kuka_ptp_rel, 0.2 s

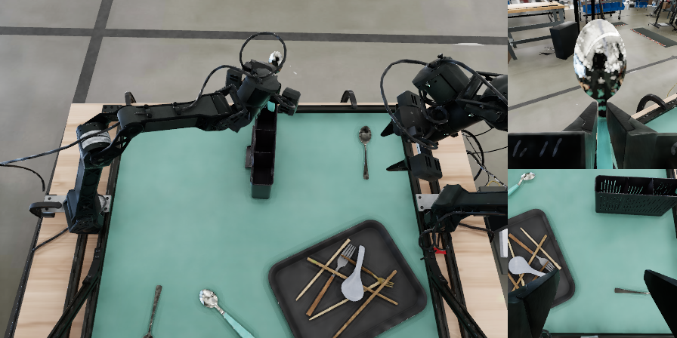R joints -39 60 79 -83 -20 -33, 78 -266 296, -1 53 -85, 100 0 -2, 80. L joints 24 119 95 -5 -36 -18, 320 -26 232, 82 -42 -38, -45 -89 0, 8. Camera -298 21 1016, 42 0 -91, 0 -100 -1

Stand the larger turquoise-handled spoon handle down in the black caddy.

L: PTP_REL {A1 -0.18, A2 0.33, A3 -2.00, A4 2.26, A5 -0.15, A6 -0.11}
L: GRIP(0.0)
